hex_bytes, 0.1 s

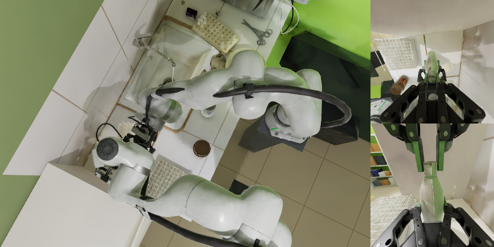R -234 1382 79, -52 15 -84, -85 0 52, 57. L -230 1279 86, 0 100 0, -86 0 50, 27. Camera 1526, 0 99 17, 100 0 0

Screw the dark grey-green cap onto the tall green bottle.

8008008008047FF7F7D068008008007FD800A0BFF4
